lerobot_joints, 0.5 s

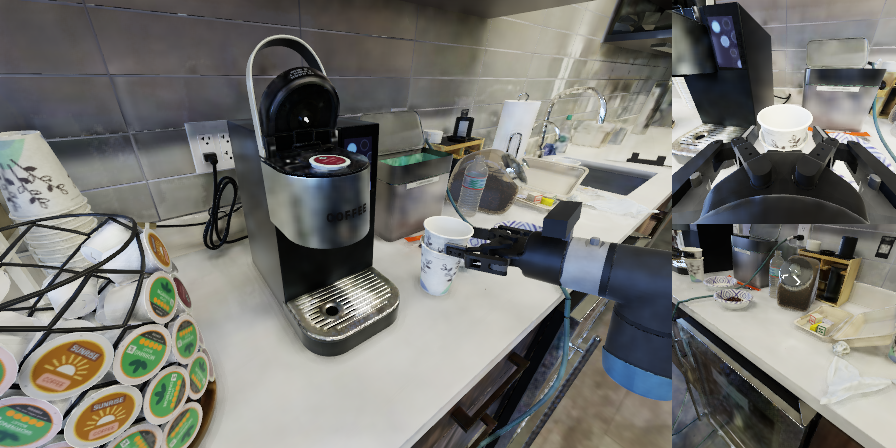R joints -177 -57 135 -246 -85 -1, 567 181 133, 97 13 -21, 14 -99 0, 85. Camera 343 615 397, 73 -49 -47, -56 -83 0
{"j1.pos": -177.5, "j2.pos": -57.1, "j3.pos": 135.0, "j4.pos": -245.6, "j5.pos": -84.9, "j6.pos": -1.2, "grip.pos": 100}

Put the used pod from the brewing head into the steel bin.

{"j1.pos": -174.4, "j2.pos": -74.3, "j3.pos": 138.9, "j4.pos": -228.0, "j5.pos": -87.6, "j6.pos": -0.6, "grip.pos": 100}
